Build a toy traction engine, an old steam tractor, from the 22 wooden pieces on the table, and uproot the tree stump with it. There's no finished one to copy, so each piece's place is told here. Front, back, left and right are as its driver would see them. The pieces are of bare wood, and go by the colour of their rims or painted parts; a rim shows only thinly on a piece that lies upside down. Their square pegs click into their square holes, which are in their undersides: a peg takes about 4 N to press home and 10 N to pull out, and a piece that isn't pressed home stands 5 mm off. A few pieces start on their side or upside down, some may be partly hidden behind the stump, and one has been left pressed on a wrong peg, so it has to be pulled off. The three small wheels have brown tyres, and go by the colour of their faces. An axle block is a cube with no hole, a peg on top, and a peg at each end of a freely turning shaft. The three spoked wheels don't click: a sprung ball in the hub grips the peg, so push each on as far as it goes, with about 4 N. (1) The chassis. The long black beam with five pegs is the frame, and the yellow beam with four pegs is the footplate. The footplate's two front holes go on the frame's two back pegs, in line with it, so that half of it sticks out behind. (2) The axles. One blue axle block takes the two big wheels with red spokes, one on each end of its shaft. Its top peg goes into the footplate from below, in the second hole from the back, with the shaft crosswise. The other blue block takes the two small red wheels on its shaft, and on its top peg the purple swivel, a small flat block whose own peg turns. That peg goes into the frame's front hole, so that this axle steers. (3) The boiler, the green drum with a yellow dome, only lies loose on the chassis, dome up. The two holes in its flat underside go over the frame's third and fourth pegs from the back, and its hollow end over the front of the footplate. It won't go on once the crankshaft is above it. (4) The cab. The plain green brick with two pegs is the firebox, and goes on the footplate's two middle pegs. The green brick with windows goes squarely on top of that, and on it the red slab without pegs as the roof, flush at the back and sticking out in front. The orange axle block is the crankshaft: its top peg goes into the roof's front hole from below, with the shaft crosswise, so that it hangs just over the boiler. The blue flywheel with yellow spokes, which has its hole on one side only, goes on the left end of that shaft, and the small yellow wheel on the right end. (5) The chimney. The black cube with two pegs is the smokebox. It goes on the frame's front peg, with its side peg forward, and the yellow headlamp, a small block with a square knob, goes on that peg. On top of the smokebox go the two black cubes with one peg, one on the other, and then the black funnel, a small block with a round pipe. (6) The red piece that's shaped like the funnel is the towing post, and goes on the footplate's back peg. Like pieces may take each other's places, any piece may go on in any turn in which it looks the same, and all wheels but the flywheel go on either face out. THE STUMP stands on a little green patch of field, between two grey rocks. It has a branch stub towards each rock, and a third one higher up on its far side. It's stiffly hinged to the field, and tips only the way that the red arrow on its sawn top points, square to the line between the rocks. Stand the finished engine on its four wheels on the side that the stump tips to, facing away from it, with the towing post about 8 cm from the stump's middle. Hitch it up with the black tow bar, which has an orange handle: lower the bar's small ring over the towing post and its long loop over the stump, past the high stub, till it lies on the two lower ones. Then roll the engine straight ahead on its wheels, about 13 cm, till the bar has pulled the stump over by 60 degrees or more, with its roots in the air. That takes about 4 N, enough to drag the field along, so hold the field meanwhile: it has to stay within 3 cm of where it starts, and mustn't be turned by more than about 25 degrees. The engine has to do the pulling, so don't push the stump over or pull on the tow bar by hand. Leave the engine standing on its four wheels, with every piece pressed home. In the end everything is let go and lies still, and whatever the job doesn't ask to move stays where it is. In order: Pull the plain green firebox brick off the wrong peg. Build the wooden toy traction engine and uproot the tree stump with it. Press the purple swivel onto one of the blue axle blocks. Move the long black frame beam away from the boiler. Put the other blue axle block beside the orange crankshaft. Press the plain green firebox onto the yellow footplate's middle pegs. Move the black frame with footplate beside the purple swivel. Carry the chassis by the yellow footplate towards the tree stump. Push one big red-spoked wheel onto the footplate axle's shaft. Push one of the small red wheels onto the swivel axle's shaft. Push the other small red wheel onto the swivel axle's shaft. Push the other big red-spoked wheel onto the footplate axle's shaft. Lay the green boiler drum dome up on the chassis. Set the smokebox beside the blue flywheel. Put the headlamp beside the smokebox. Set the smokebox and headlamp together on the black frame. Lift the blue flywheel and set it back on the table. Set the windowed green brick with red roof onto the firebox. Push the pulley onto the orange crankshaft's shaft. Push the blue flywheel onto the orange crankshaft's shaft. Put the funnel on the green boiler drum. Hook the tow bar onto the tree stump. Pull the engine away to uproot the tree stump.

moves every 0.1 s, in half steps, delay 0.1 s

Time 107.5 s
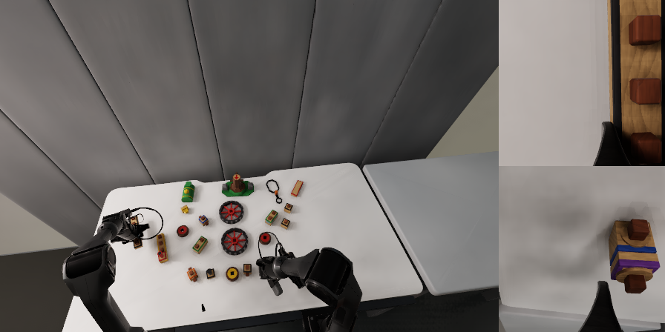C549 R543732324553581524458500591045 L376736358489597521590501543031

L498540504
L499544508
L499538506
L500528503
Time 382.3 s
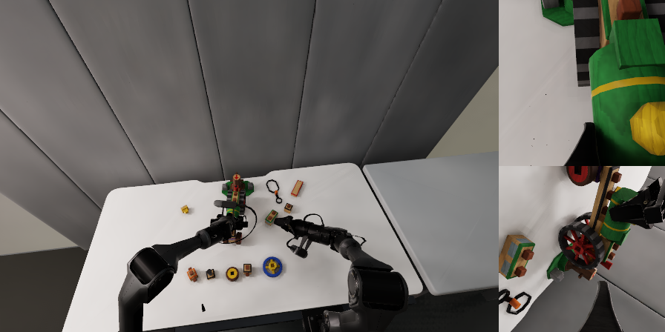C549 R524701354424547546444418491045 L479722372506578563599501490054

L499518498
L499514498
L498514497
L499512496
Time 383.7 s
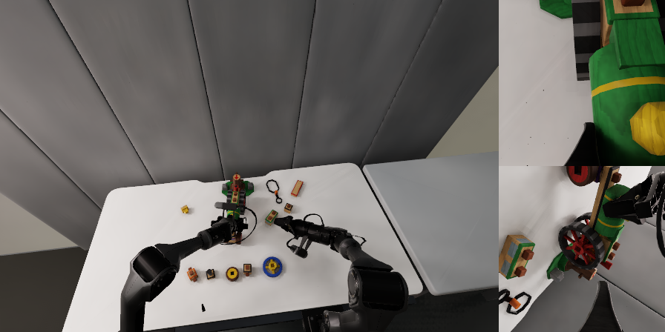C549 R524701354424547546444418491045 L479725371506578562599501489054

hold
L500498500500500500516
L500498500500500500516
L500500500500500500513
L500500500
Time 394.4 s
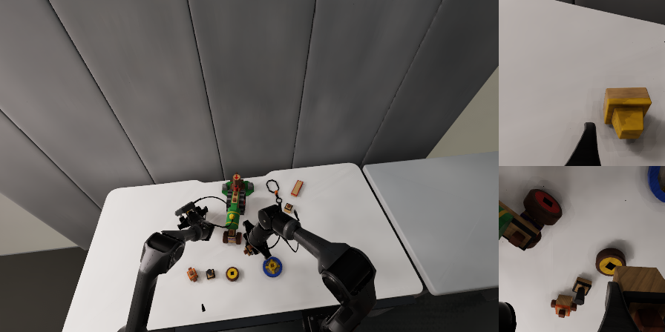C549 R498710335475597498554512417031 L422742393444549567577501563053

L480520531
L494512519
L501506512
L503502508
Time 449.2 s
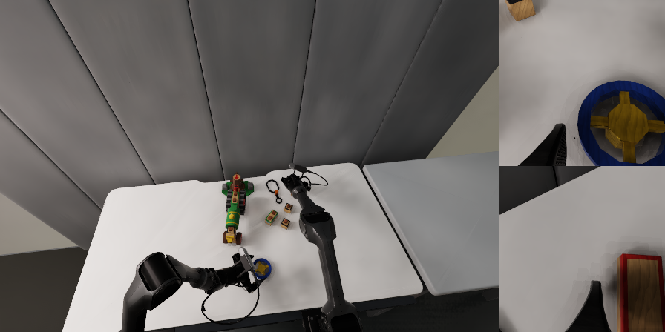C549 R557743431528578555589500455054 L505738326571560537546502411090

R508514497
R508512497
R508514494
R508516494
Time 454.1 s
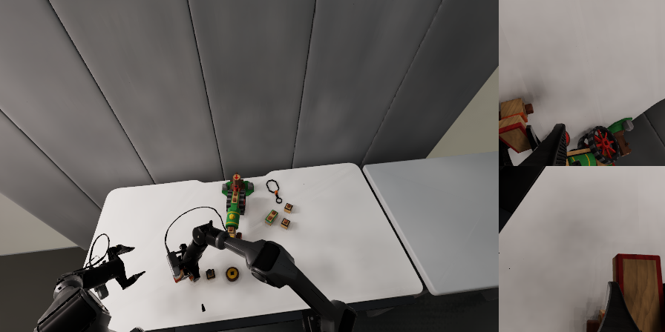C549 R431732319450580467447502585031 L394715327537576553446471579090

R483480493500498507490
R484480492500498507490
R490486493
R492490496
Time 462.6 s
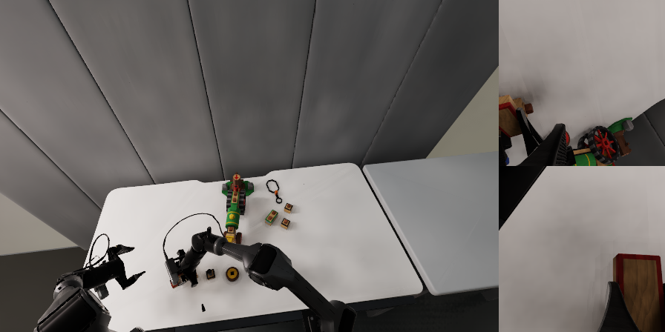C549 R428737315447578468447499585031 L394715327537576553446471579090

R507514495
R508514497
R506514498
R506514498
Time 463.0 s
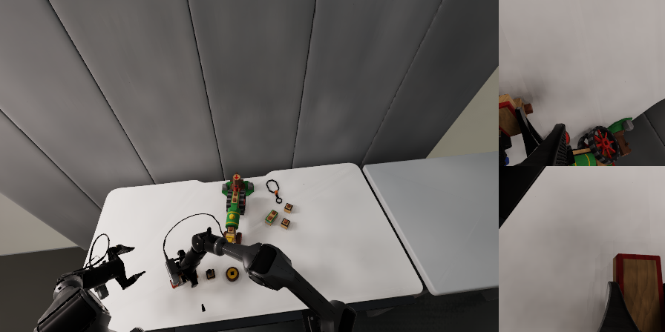C549 R428737315447578468447499585031 L394715327537576553446471579090

R506512498
R506512498
R506514498
R506512498
R506512498
R505512497
R505512497
R506512498
R506512498
R506512498
R502484499500500500490
R500454500500500503490
R515408511498514501490
R528360522498526501490
R545324542498546501490
R554306562501564504490
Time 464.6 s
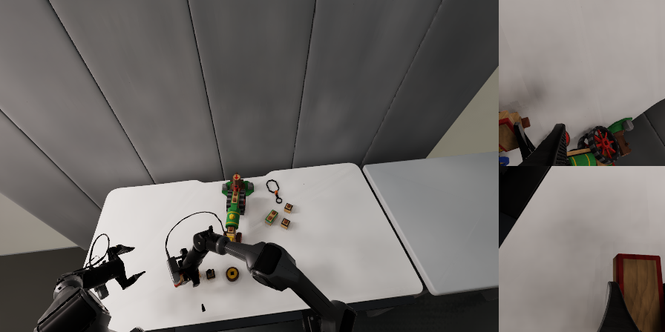C549 R432730316448580471453502588031 L394715327537576553446471579090

R575322581501582504490
R591342590502594503490
R604366601503604505490
R613380606502612506490
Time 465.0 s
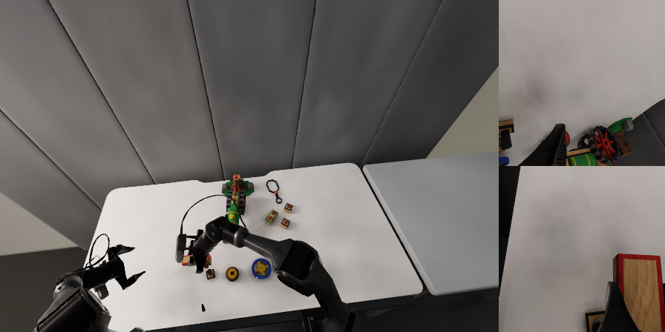C549 R446708327444583495494503600031 L394715327537576553446471579090

R623398611503618508490
R630410614503622508490
R633428614506624508490
R636440614509624509490
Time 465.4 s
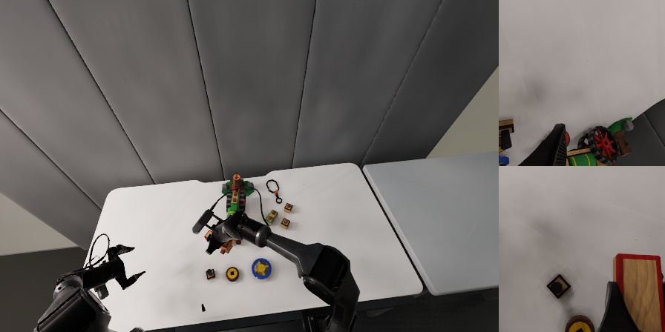C549 R466698344456585529555500583031 L394715327537576553446471579090

R641460611510626507490
R644474609512626506490
R643494604513624508490
R641514601515622507490
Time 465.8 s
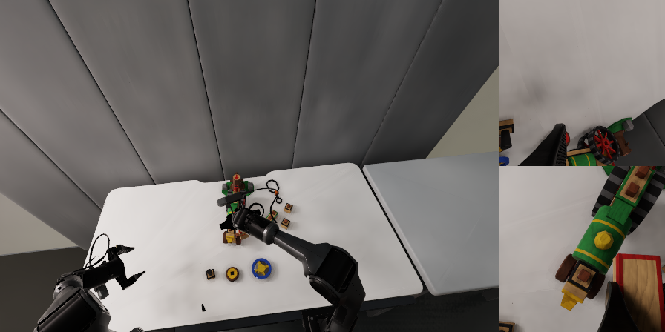C549 R489698361488584553596495529031 L394715327537576553446471579090

R630540596515616507490
R621554591517608507490
R599574580517592507490
R580592571516578508490
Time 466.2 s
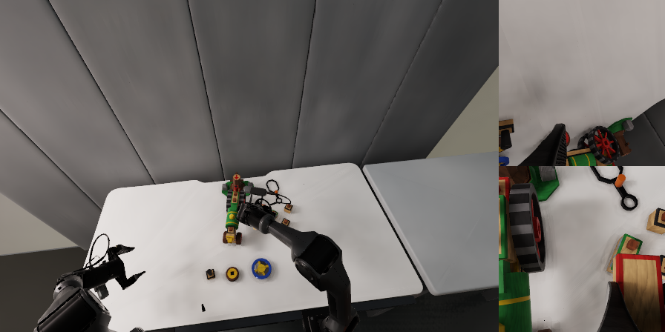C549 R510711375523581554595494468031 L394715327537576553446471579090

R553586550513552508490
R531572540512532506490
R510540532513514508490
R505520528512506506490
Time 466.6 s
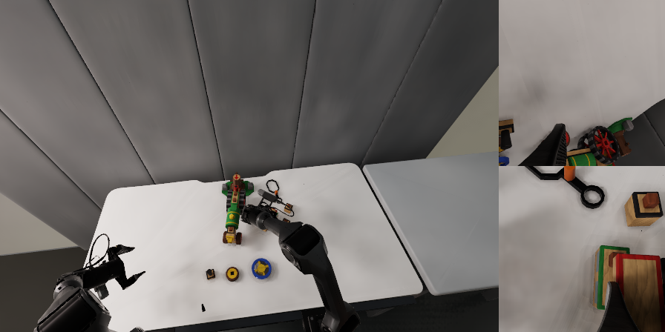C549 R520730381538580547582494443031 L394715327537576553446471579090

R503496522511504505490
R501480519509504506490
R499476516508504504490
R500476514508504504490
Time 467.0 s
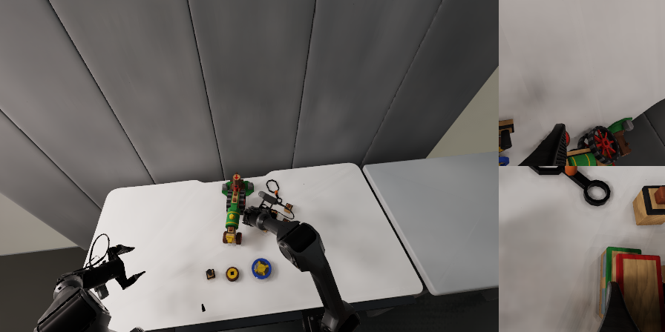C549 R520734382538579548582495443031 L394715327537576553446471579090

R500476514508504504490
R498476514508504504490
R499478513506504505490
R497478510505502504490
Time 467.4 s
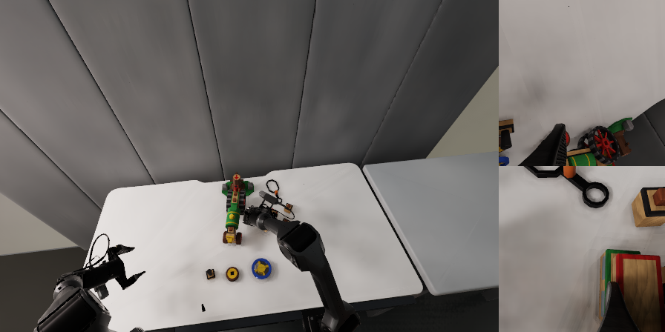C549 R521734383538579548581496442031 L394715327537576553446471579090

R497480510505500504490
R495484506
R496488505
R497494502
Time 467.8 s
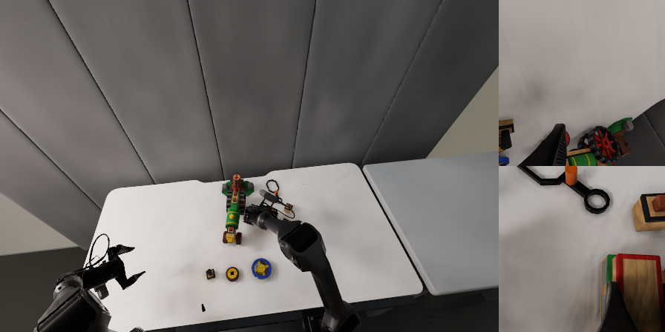C549 R521732384538578549581498441031 L394715327537576553446471579090

hold
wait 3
R502502503
R506504505
R508506504
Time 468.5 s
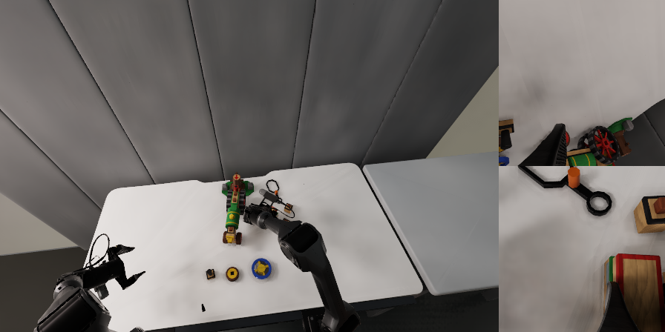C549 R520732384537578550581499441031 L394715327537576553446471579090

R507508503
R506510501
R504512499
R506514498
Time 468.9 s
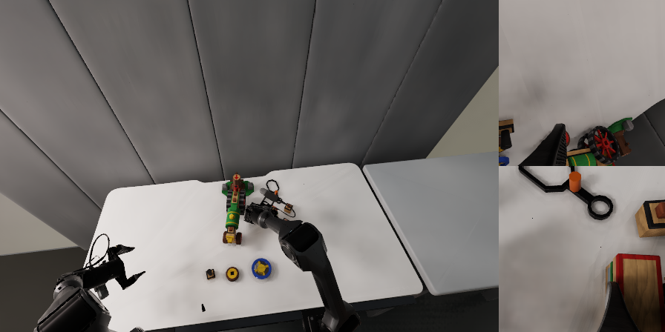C549 R521731385536578551581500442031 L394715327537576553446471579090

R506516498
R506516498
R507516495
R507516495
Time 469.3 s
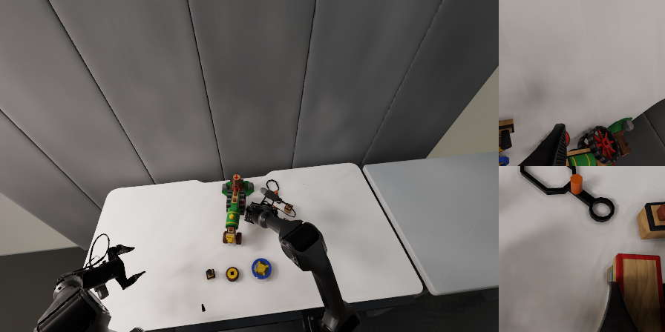C549 R521731386536578551581501442031 L394715327537576553446471579090

R505516494
R505516494
R505514494
R504512495
R504508495
R503504498
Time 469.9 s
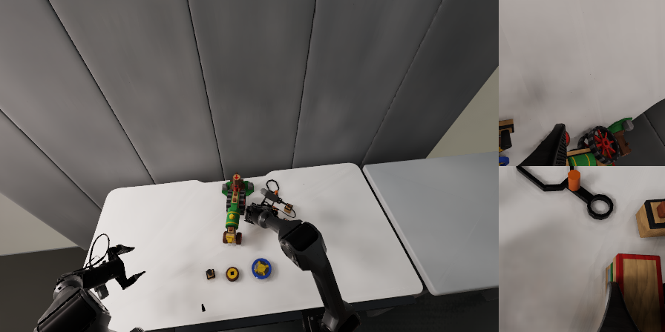C549 R521733385537578550581500442031 L394715327537576553446471579090

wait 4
R500502500
hold
R500502500
R500504500
hold
hold
R500502500
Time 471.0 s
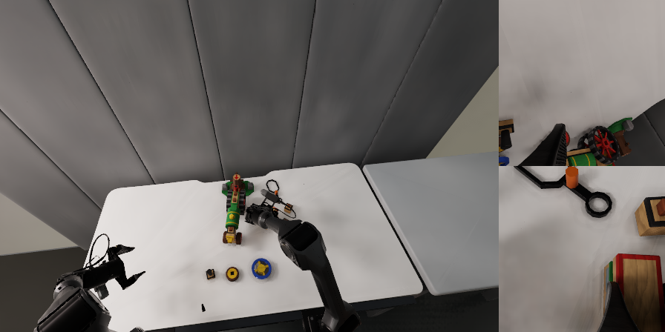C549 R522734385537578550581499442031 L394715327537576553446471579090

hold
R500502500499502498490
R500502500
R498502501
hold
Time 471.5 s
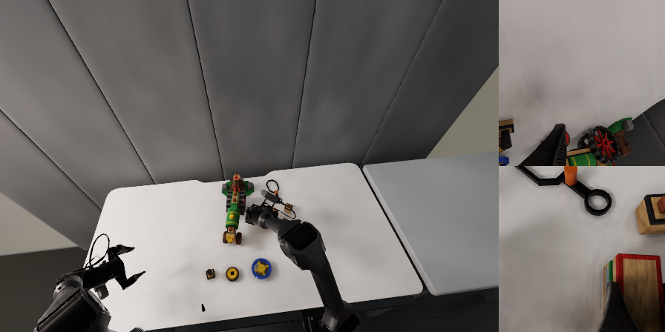C549 R522735385537578550581499441031 L394715327537576553446471579090

R498498501
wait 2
R498498501
R498500501
R500502500
hold
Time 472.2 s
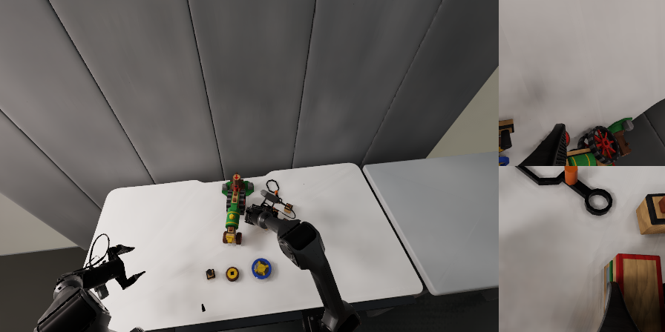C549 R522735385538578549581498441031 L394715327537576553446471579090

hold
hold
hold
R500506497
R499514496
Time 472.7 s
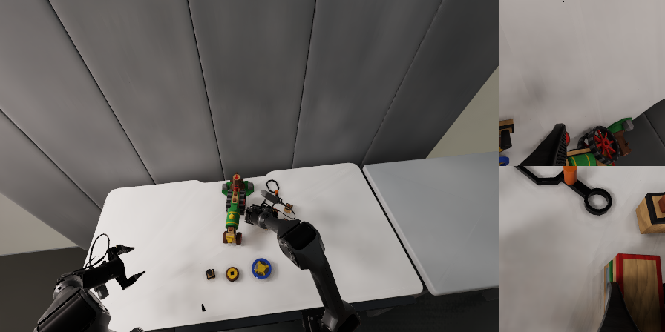C549 R522735385538578549580499441031 L394715327537576553446471579090

R503522493497500500490
R505530489494500499490
R502528489
R502528489
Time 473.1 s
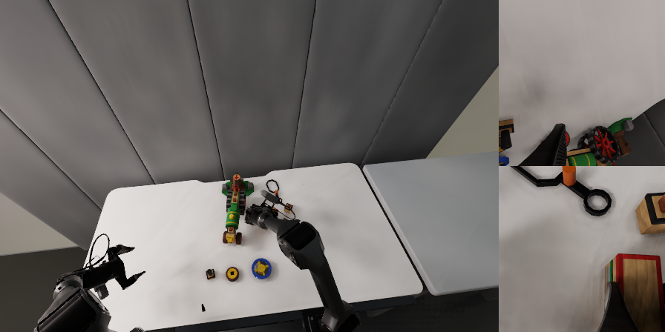C549 R522736385538578550580499440031 L394715327537576553446471579090

R502528489
R502526489
R502526489
R502526489
R502526489
R503524490
R505520489
R503518490
R503516490
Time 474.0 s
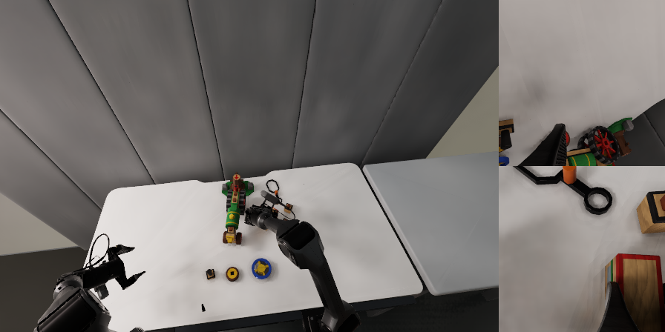C549 R522737385538578550580499440031 L394715327537576553446471579090

R504514492
R504512492
R504512492
R504512492
R504512492
R504512492
R504512492
R504512492
R504512492
R504512492
R503486498500502500490 L539502499499526508500
R502460503 L576506497496550515500
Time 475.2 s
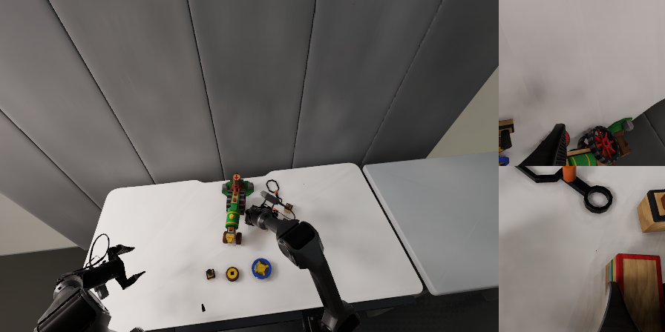C549 R522737385538578550580498441031 L395715327537576553447471579090

R523426494501508502490 L607510495497584524484
R540394487504514502490 L615510492500604532484
R570372477509534506490 L606510493506614535492
R590354478516546508490 L599512494508616536500
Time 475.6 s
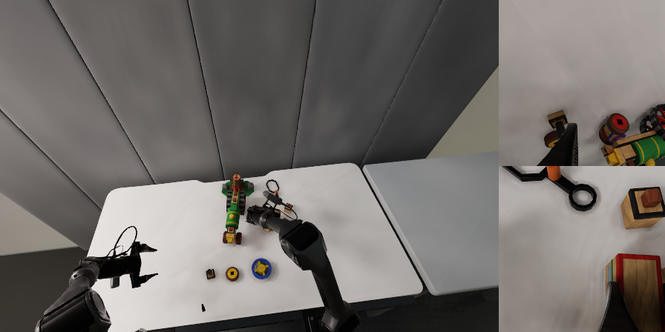C549 R525733382540580545578497437031 L412717326549582531490470595075

R591376479516546508490 L593516495512618533500
R585402478515542507490 L588520496513618532500
R553432489513528505490 L585520498516618530500
R527446496511516505490 L585520498520618528500
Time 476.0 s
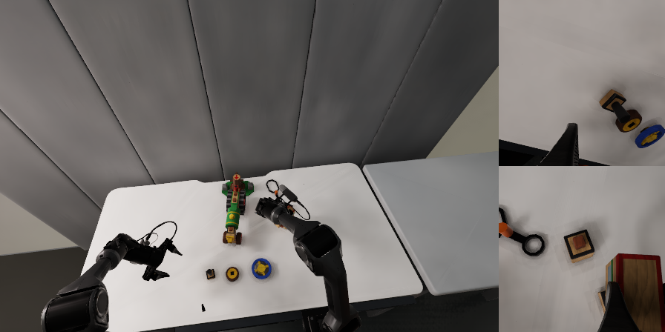C549 R538720378548579538562500422031 L429719325546589502556469577075

R510452503510506503490 L584522501523618525500
R505452507510504503490 L586522503525618524500
R505452507510504503490 L585524506529618523500
R506452508511504502490 L586524507531618520500
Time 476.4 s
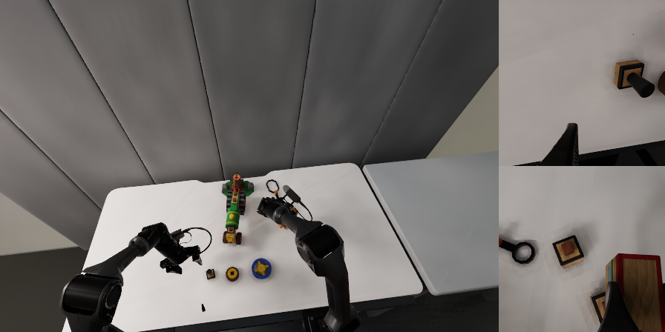C549 R540720377549579537559501420031 L445723323529595485594474521075

R503458508508502501490 L592526508532620517500
R503472508506502501490 L597528512533620516500
R500484507 L607534512535620514500
R499494506 L616538511535618512500
